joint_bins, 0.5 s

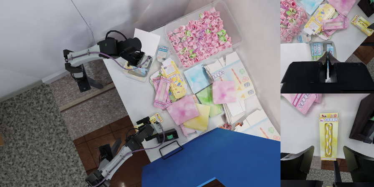R joints 23 88 59 -25 6 12, 341 -172 107, 57 14 -81, 18 -98 -4, 86. L joints -11 106 127 -68 23 24, 420 179 328, 54 -50 -67, -68 -73 -1, 2. Camera 339 -25 1284, 2 6 -100, 94 -33 0

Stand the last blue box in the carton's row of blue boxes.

128 128 128 128 128 128 255 128 134 136 124 128 130 0
